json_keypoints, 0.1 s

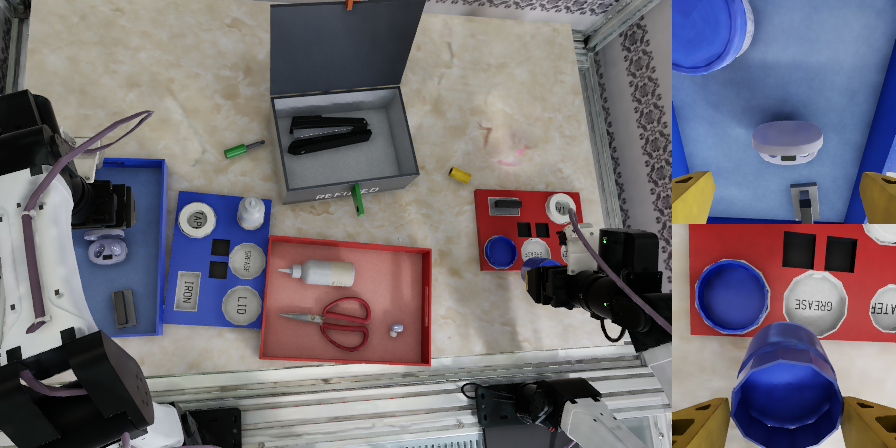R 215 -322 110, 30 -10 -95, 3 -99 11, 54. L 329 416 111, 0 1 -100, 3 -100 -1, 72. Camera 153 202 860, 20 -19 -96, -5 -98 19
{"right": {"points": [179.1, -309.9, 224.1, 213.6, -285.0, 105.9, 215.9, -358.5, 114.3]}, "left": {"points": [329.3, 415.1, 231.1, 331.0, 370.2, 110.8, 327.8, 461.8, 111.5]}}

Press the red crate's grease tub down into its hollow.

{"right": {"points": [204.9, -336.7, 230.6, 243.4, -315.5, 115.8, 249.8, -368.7, 120.7]}, "left": {"points": [329.2, 415.0, 231.2, 330.8, 370.1, 110.8, 327.7, 461.8, 111.6]}}
